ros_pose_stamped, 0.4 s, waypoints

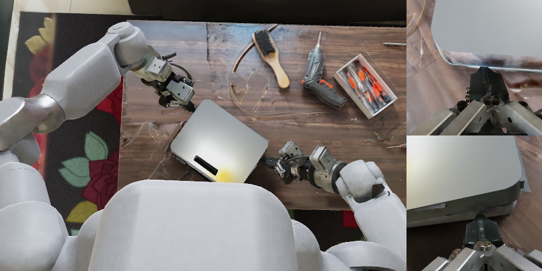R 246 -150 25, 20 66 -73, 84 -50 -21, 0. L 365 37 25, -32 -55 -77, -87 50 1, 0. Camera 82 -4 1353, 16 1 -99, 6 -100 0
right_pose: {position: {x: 0.2461, y: -0.1497, z: 0.0255}, orientation: {x: -0.825, y: -0.427, z: -0.259, w: 0.264}}
right_gripper: {position: 0.0000}
left_pose: {position: {x: 0.3651, y: 0.0366, z: 0.0255}, orientation: {x: 0.473, y: -0.812, z: 0.167, w: 0.297}}
left_gripper: {position: 0.0000}

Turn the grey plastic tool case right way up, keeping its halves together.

right_pose: {position: {x: 0.3063, y: -0.1309, z: 0.0377}, orientation: {x: -0.766, y: -0.517, z: -0.253, w: 0.285}}
left_pose: {position: {x: 0.3652, y: 0.0625, z: 0.0357}, orientation: {x: 0.564, y: -0.740, z: 0.184, w: 0.317}}
